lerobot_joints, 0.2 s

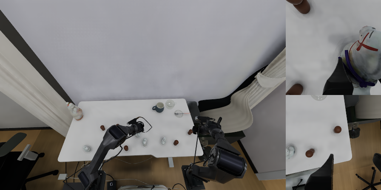R joints -28 83 -40 0 35 -17, 250 -430 232, 24 -14 -96, -17 -98 10, 80. L joints -43 139 -81 36 37 -105, 354 55 52, 30 17 -94, 51 -86 0, 55. Camera -54 11 1057, 63 -3 -78, -5 -100 1
{"right_j1.pos": -28.2, "right_j2.pos": 83.1, "right_j3.pos": -40.1, "right_j4.pos": -0.2, "right_j5.pos": 34.8, "right_j6.pos": -17.2, "right_grip.pos": 80, "left_j1.pos": -43.2, "left_j2.pos": 139.2, "left_j3.pos": -81.0, "left_j4.pos": 36.2, "left_j5.pos": 37.0, "left_j6.pos": -105.0, "left_grip.pos": 55}

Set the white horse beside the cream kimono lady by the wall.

{"right_j1.pos": -28.2, "right_j2.pos": 83.1, "right_j3.pos": -40.1, "right_j4.pos": -0.2, "right_j5.pos": 34.8, "right_j6.pos": -17.2, "right_grip.pos": 80, "left_j1.pos": -42.4, "left_j2.pos": 131.7, "left_j3.pos": -80.2, "left_j4.pos": 31.7, "left_j5.pos": 43.5, "left_j6.pos": -97.7, "left_grip.pos": 14}
